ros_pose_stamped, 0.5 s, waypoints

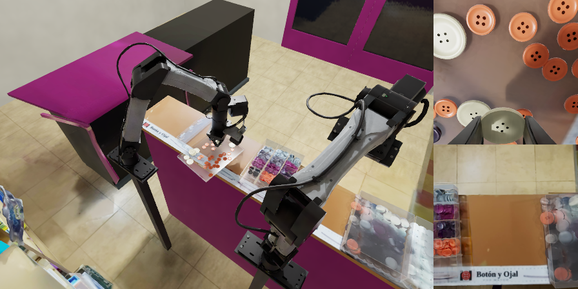R 277 -357 323, 49 0 -87, 0 -100 0, 98. L 273 85 42, -1 1 -100, -97 -23 0, 27. Camera -280 -312 827, 52 38 -76, 60 -80 0
right_pose: {position: {x: 0.2769, y: -0.3566, z: 0.3229}, orientation: {x: -0.968, y: 0.000, z: -0.251, w: 0.002}}
right_gripper: {position: 0.0982}
left_pose: {position: {x: 0.2733, y: 0.0853, z: 0.0421}, orientation: {x: -0.785, y: 0.619, z: 0.006, w: 0.002}}
left_gripper: {position: 0.0266}

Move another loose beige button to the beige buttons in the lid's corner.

right_pose: {position: {x: 0.2771, y: -0.3566, z: 0.3230}, orientation: {x: -0.968, y: 0.000, z: -0.251, w: 0.002}}
left_pose: {position: {x: 0.2019, y: 0.0954, z: 0.0502}, orientation: {x: -0.828, y: 0.561, z: -0.008, w: -0.002}}
left_gripper: {position: 0.0226}
